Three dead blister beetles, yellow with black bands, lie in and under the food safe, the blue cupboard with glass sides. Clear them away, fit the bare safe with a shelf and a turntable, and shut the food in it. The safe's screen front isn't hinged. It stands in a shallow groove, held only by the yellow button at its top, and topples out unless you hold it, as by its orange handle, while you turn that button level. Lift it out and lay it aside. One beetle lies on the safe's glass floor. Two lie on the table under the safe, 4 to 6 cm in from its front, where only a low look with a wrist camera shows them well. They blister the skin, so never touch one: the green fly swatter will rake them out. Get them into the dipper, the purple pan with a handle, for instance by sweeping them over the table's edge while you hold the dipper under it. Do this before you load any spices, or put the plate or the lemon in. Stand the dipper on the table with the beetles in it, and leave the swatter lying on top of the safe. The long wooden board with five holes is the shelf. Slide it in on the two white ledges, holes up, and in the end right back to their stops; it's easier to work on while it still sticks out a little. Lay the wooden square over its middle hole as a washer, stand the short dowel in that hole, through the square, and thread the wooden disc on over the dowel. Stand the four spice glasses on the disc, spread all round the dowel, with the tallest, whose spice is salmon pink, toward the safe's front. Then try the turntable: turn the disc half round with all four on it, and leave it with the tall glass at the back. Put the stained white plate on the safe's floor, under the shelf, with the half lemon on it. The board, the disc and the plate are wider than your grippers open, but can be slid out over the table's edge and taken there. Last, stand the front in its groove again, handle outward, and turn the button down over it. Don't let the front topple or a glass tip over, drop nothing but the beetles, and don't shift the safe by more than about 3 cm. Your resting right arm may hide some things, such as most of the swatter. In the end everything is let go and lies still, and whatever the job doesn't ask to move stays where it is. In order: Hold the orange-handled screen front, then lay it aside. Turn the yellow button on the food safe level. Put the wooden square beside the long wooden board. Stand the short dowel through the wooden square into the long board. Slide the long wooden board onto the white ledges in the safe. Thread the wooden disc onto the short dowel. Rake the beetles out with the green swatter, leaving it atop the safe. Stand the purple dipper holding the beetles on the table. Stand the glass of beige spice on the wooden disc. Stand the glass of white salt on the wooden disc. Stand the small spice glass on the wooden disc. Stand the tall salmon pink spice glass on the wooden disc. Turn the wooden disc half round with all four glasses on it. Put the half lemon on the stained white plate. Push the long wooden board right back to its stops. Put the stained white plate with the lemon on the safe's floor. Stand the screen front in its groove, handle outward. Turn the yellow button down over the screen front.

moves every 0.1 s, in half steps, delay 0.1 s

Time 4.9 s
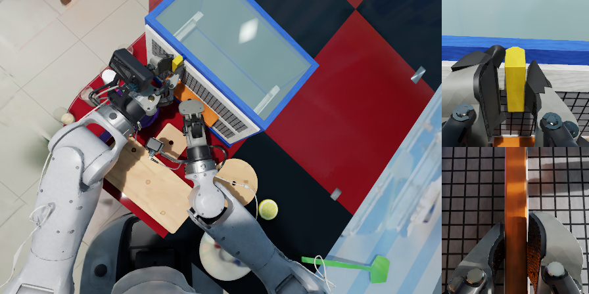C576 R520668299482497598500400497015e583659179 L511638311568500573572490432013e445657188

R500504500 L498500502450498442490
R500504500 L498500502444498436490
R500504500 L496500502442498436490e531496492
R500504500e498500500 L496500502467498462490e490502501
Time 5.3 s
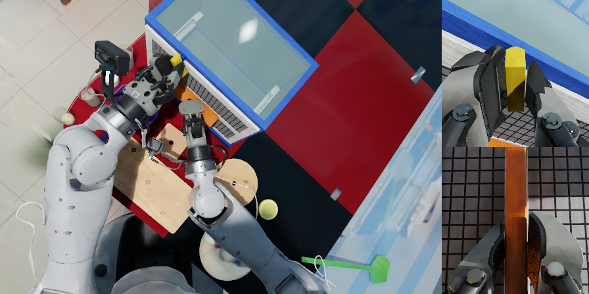C576 R520668299482497598500400497015e583659179 L512638311568498573557439446013e455656185

R498504498 L496500502468500464490
R500504498e498500500 L496500502476500474490e494500502
R500504500 L496500504466498464490e504500498
R500504500e498500500 L496500504478498474490e492502501
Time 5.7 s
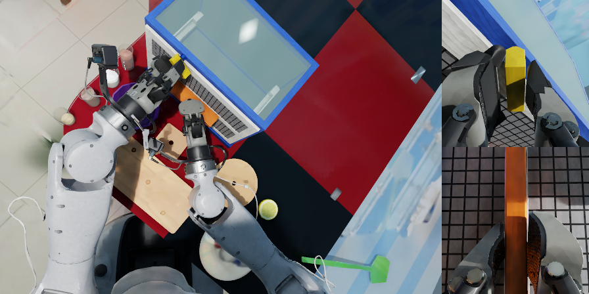C576 R520668299482497598500400497015e583659179 L512638310568498574538415463013e455656185

R500504498 L496500504468498464490
R500504498e498500500 L496502504476498472490e498500500
R500504500 L494502504472498468490e500500498
R500504500e498500500 L496502504481498481490e488502501
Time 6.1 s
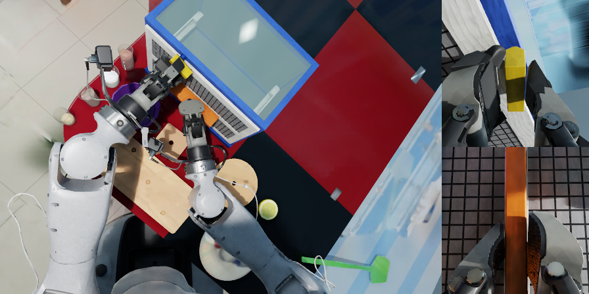C576 R520668299481497598500400497015e583659179 L512638310567497574514402484013e456655185

R500504498 L494502504476498474490
R500504498 L494502504476498474490
R500504500 L494502504481498479490
R500504500 L494502504491498489490e482504503
